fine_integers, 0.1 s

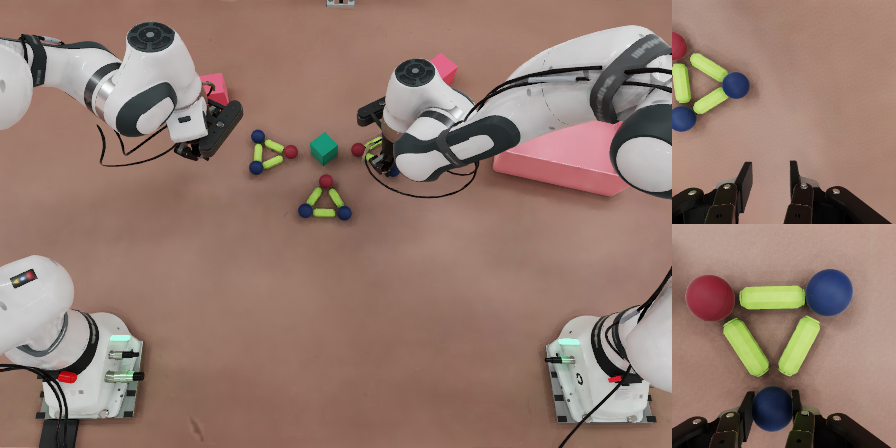R 430 -122 22, 0 0 -100, 51 -86 0, 35. L 422 302 125, 1 1 -100, -87 49 -1, 35. Camera -107 9 1032, 36 1 -93, 1 -100 0
42960,-12175,2182,30261,8294,-49,3498,42157,30215,12481,-15737,27037,-18,3485

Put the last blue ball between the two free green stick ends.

43625,-12023,2468,30216,8502,-15,26,42173,29923,12277,-15795,27148,-89,3461
